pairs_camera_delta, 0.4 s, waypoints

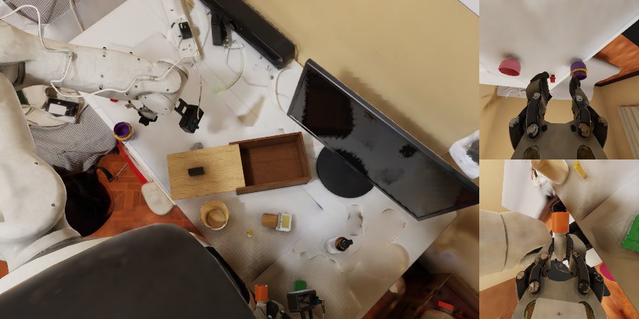R 51 349 870, -59 -39 71, 73 11 67, 24. L -246 -125 1015, -35 12 93, -38 89 -26, 37. Camera 1041, 0 -27 -96

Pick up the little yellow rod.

R: position x=+0 y=+0 z=+0 rotation rx=+0.0 ry=-0.1 rz=-0.1 grip=-24 | L: position x=+125 y=+88 z=-47 rotation rx=-3.9 ry=+9.6 rz=-2.5 grip=+1
